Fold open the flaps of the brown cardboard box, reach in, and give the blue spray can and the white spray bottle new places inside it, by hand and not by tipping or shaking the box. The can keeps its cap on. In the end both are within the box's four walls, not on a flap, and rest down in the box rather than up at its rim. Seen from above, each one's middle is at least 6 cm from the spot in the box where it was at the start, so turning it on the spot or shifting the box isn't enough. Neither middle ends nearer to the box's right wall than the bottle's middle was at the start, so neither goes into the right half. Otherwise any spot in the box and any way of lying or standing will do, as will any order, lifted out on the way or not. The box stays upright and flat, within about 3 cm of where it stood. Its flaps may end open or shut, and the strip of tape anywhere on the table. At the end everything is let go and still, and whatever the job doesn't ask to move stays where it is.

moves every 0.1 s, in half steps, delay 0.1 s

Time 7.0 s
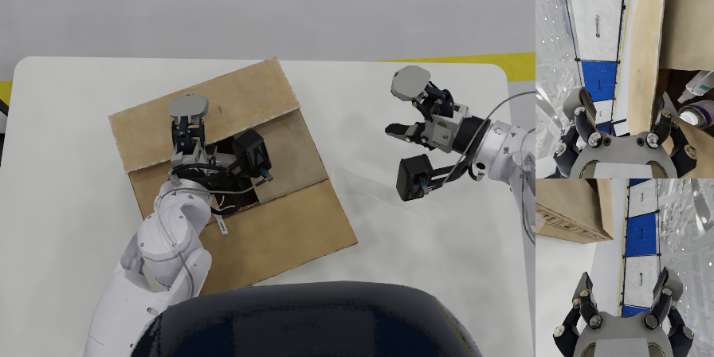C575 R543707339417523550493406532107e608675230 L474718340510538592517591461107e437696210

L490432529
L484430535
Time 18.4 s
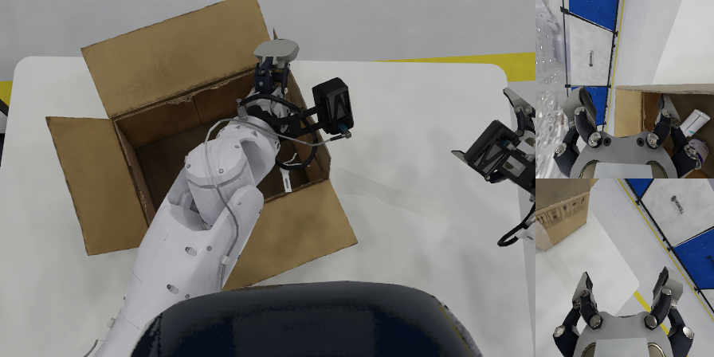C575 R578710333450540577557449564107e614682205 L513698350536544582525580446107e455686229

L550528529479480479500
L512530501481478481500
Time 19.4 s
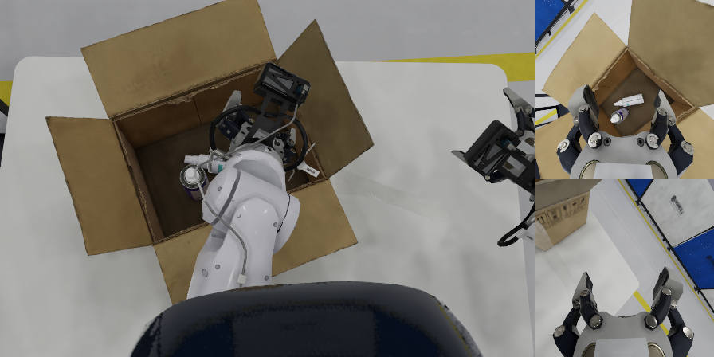C575 R578709333450540577557449564107e614682205 L492716333500570572593526474094e472690215

L402556458478438473493
L408556458478438471491
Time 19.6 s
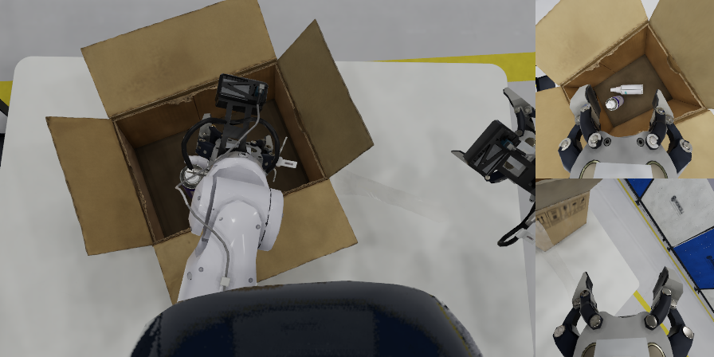C575 R578709333450540577557449564107e614682205 L482721329492575565599516494089e471691214

L412554458480440473493e482506501
L432542470483454479493e467508508
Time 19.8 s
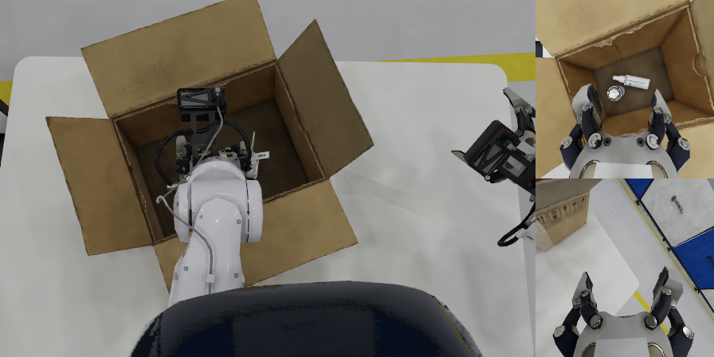C575 R578709333450540577557449564107e614682205 L473727324487582556598505517084e470692214

L447530481489470487500
L477514490495486492500
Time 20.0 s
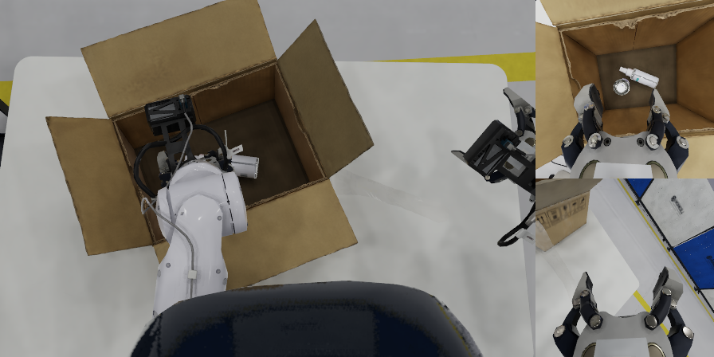C575 R578709333450540577557449564107e614682205 L467730322484584552596501528081e468692214

L492506496
hold
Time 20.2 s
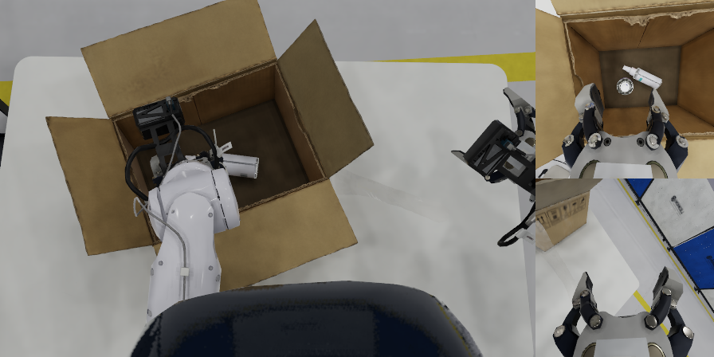C575 R578709333450540577557449564107e614682205 L466730322484585550596500529080e468692214

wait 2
L503530490496496498500
L507558482492494497500
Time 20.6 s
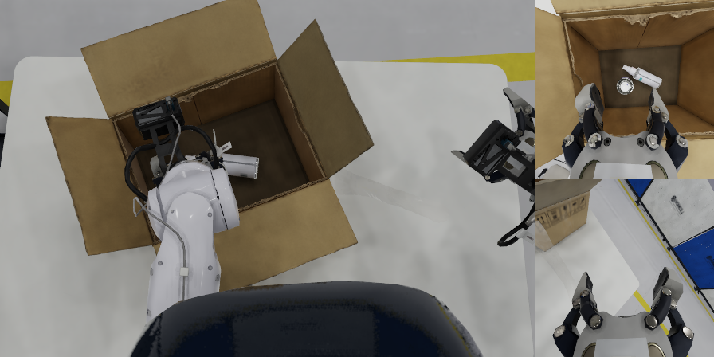C575 R578709333450540577557449564107e614682205 L466732322484585550595500530080e468692214

L510576475490494497500
L507550482494496498500e474508498
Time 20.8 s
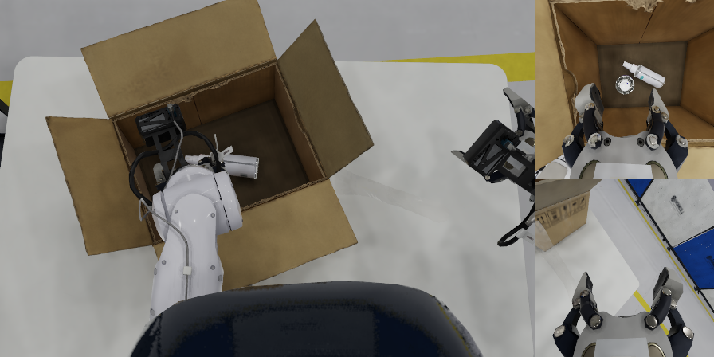C575 R578709333450540577557449564107e614682205 L467739320484587547595500532080e467693213

L502550496496498500495e463508508
L493560510498502502495
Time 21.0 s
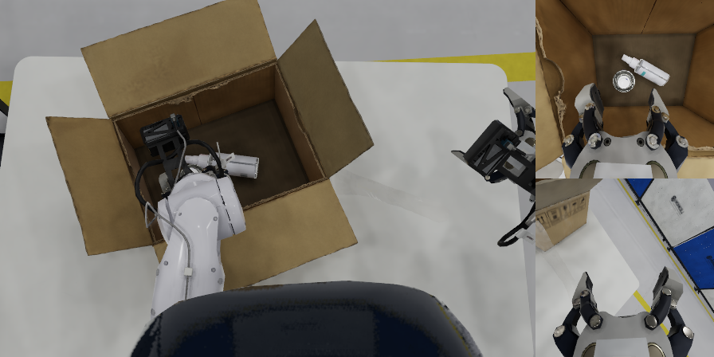C575 R578709333450540577557449564107e614682205 L468744319484587546594500534079e465693214

L498544504
L494542506498500502494
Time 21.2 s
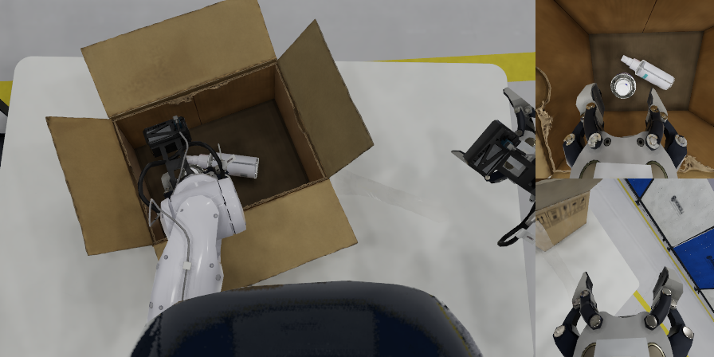C575 R578709333450540577557449564107e614682205 L467749319484588545594500533076e464693215

L495546514502500500495
L496544506e481498515
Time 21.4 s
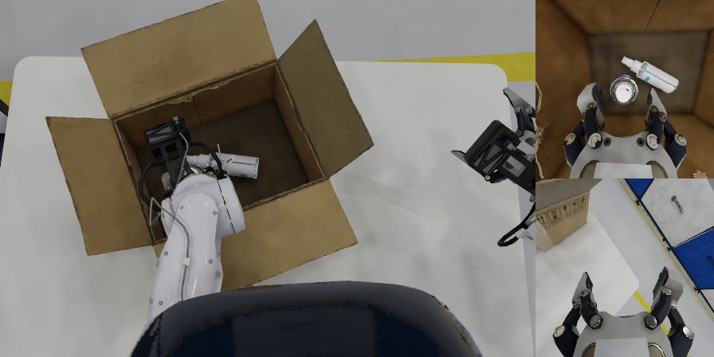C575 R578709333450540577557449564107e614682205 L467754321484587546594500533073e463693216

L498520500498500500462e481500511
L496502502500500504463
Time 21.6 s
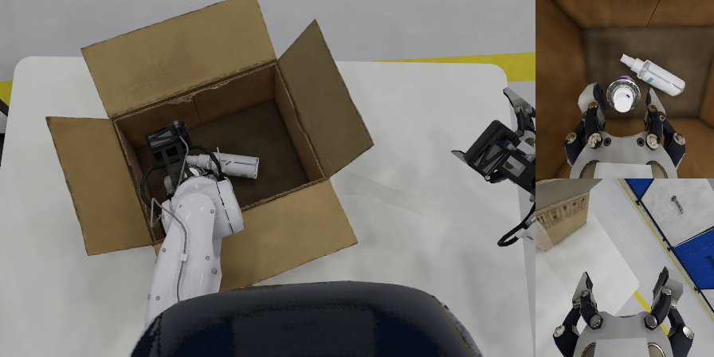C575 R578709333450540577557449564107e614682205 L466756321484588545594500533063e462693217

L502498502500500500471
L502500500500500500486
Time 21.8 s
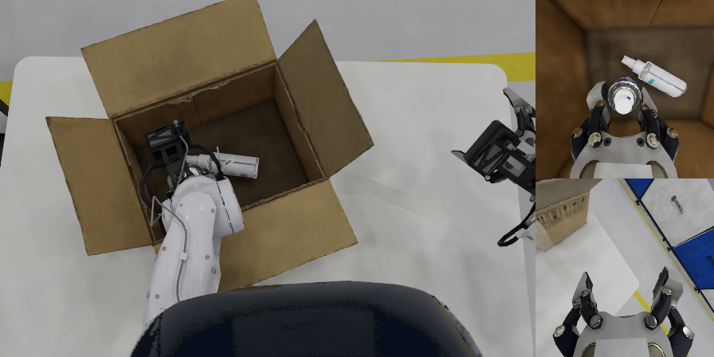C575 R578709333450540577557449564107e614682205 L466756321484588545594500533049e461692217

L502500500500500500486
L502500500500500500486
L502460500
L502420500
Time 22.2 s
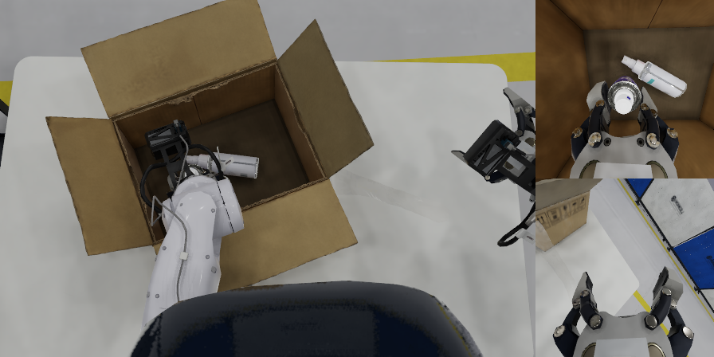C575 R578709333450540577557449564107e614682205 L467754320484589543594500533049e461693217

L497436508
L498478506
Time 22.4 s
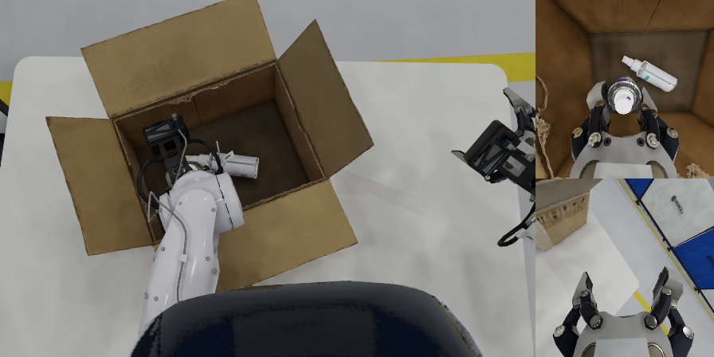C575 R578709333450540577557449564107e614682205 L467746321484588545594500533049e461693217

hold
hold
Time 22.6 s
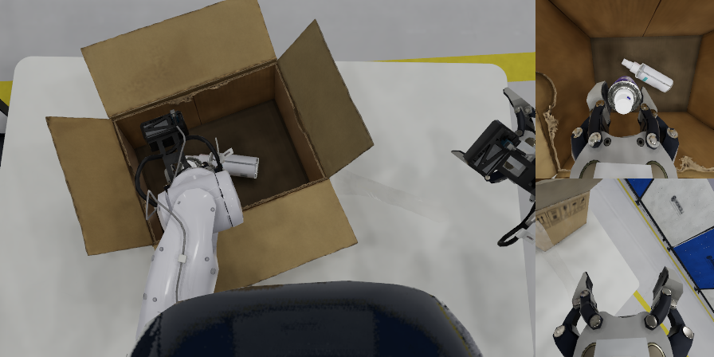C575 R578709333450540577557449564107e614682205 L467746321484588545594500533049e461692218

hold
L479498519500492502490
L457496539500482500490
L444494559500476500490
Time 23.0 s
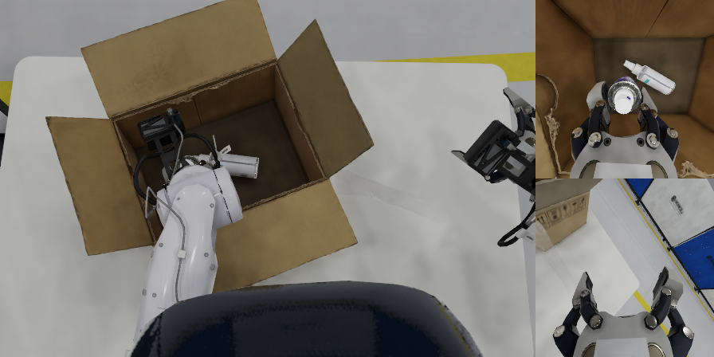C575 R578709333450540577557449564107e614682205 L463746325481588544592501539049e460690221

L442498560500474500490
L459516545500480500490
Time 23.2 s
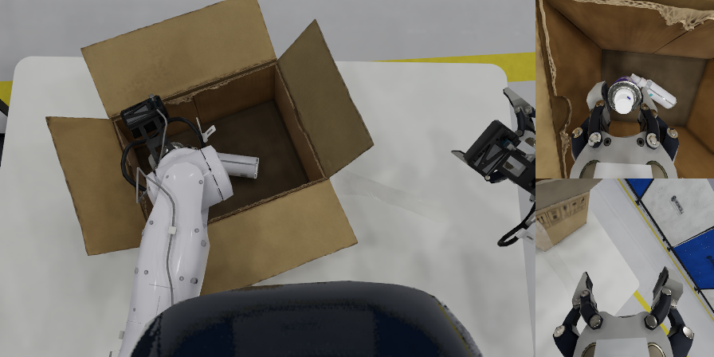C575 R578709333450540577557449564107e614682205 L456746331476588542588501548049e460686228

L474532528500488498490
L487546511498492498490
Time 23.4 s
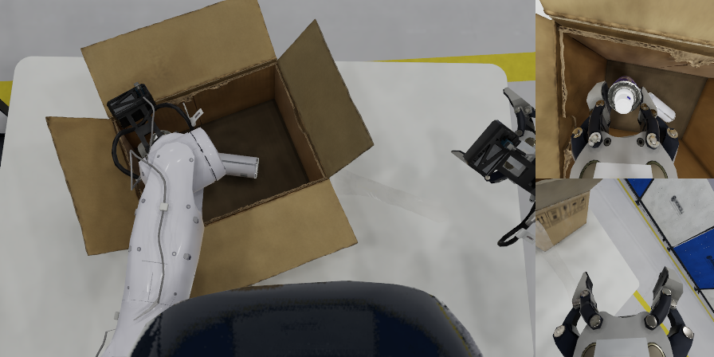C575 R578709333450540577557449564107e614682205 L453749334475587541586500552049e460683232

L492546507
L500532504
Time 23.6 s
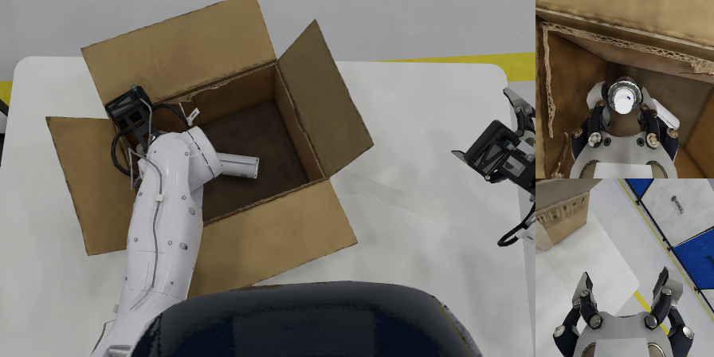C575 R578709333450540577557449564107e614682205 L452754335474587541584501553049e460681235

L502516500
L504504502500500498514
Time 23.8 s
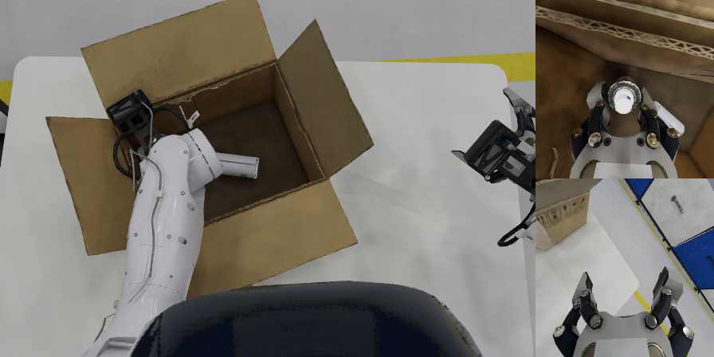C575 R578709333450540577557449564107e614682205 L452756335474588540584501554049e460679236

L504500502500500498514
L504500502500500500512
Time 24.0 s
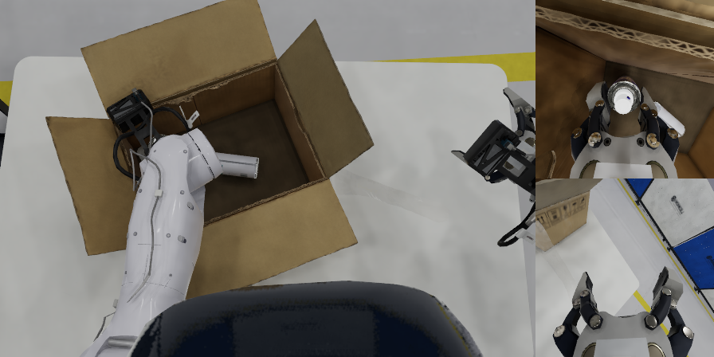C575 R578709333450540577557449564107e614682205 L452756335474588540584501554057e460679236

L504500500500500500505
hold
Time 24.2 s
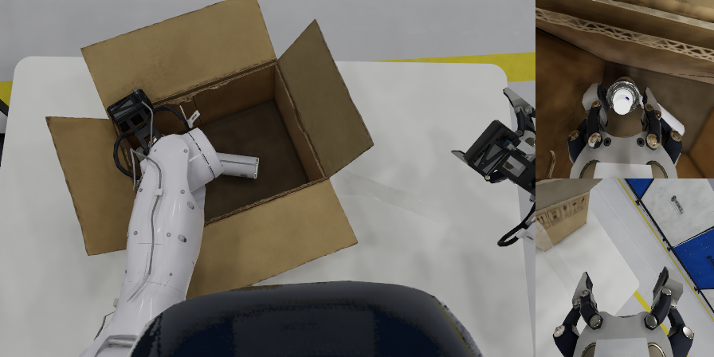C575 R578709333450540577557449564107e614682205 L452756335474588540584501554062e460679237

hold
hold
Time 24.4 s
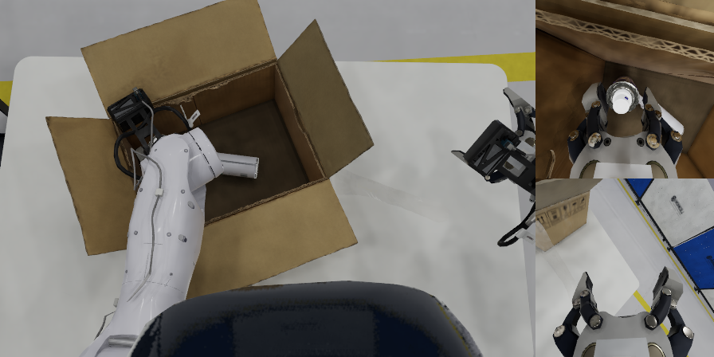C575 R578709333450540577557449564107e614682205 L452756335474588540584501554062e460679237

hold
L504472492
L509442487
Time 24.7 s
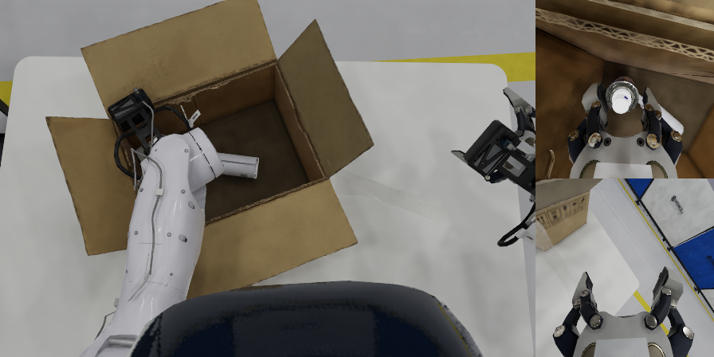C575 R578709333450540577557449564107e614682205 L453755334474589539584501554062e460680235

L515416491504506502500
L517410487504512504500
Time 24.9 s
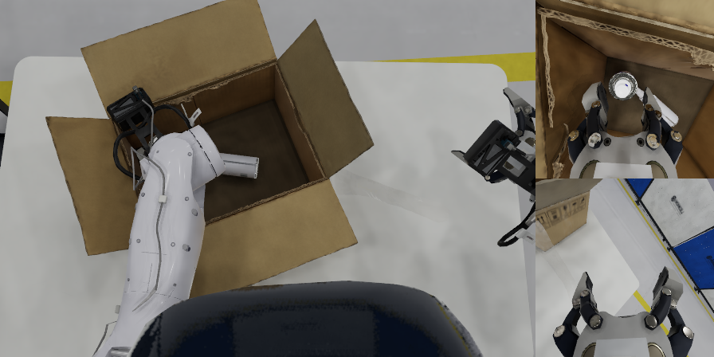C575 R578709333450540577557449564107e614682205 L455746332475589539585501553062e460683232

L523426487501534510500e472526474
L529444490499552516500e461522479
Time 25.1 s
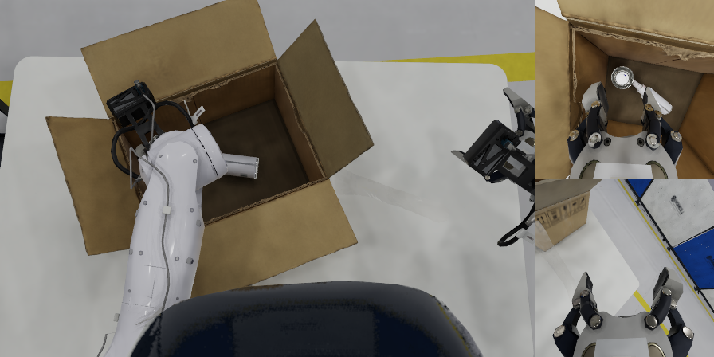C575 R578709333450540577557449564107e614682205 L457738331477588542590503543062e458686229

L527470492496566524505
L528486496494576526505
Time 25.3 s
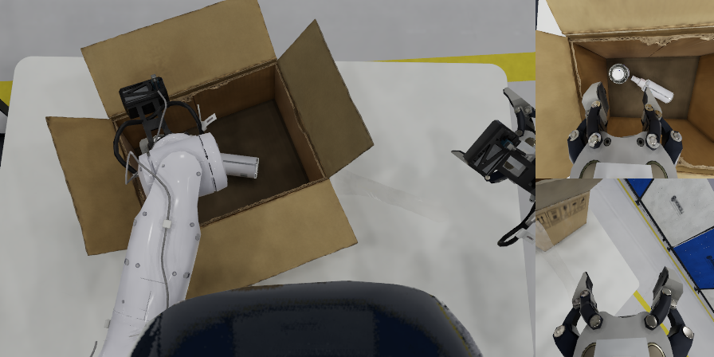C575 R578709333450540577557449564107e614682205 L460735330481587546597511520063e454688227

L526496494492580526507
L524494494494580526500
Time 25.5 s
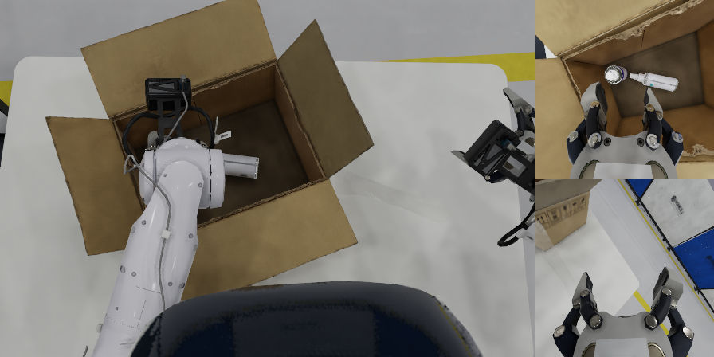C575 R578709333450540577557449564107e614682205 L463734330487587548597520490067e449689226

L524494494494578524506
L524494494494578524500
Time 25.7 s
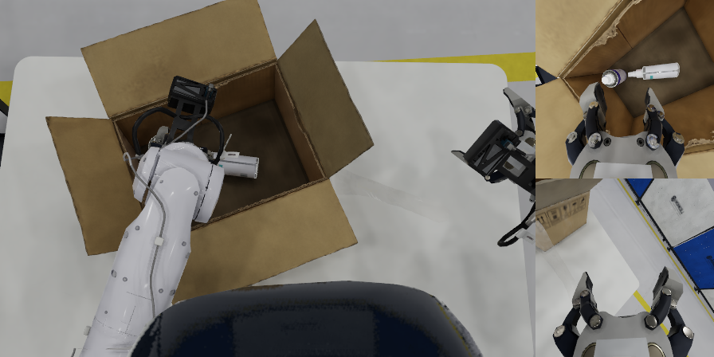C575 R578709333450540577557449564107e614682205 L466734329494587548588527461070e444689225

L524492496494580526506
L524492496494580526500
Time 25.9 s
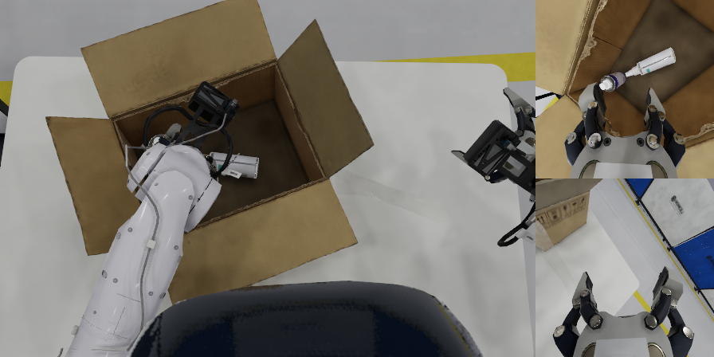C575 R578709333450540577557449564107e614682205 L469734328500588547570533437073e440688226

L524492496494578526506
L524494496494578526500
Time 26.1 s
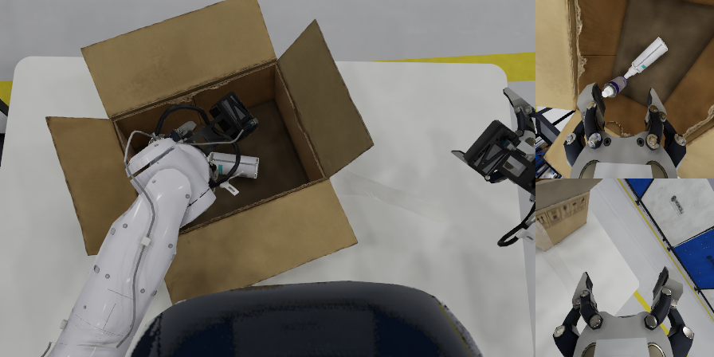C575 R578709333450540577557449564107e614682205 L472733328506590544545537419076e436686229

L522496497495572522505
L516496497495564520500
